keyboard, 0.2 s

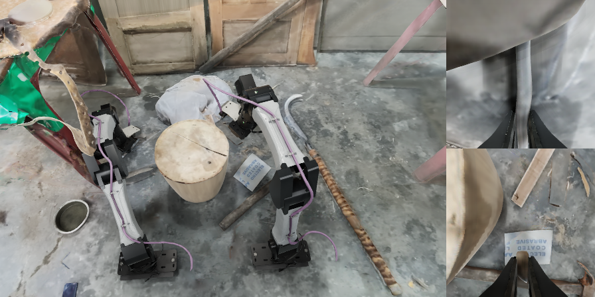R 38 725 506, -23 95 20, 66 0 75, 9. L -455 955 577, -1 100 1, 86 1 -52, 11. Camera 968, -2 85 52, 100 2 0

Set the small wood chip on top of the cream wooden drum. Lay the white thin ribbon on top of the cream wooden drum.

R> a12 r19 s16 e5 x9 L> x11
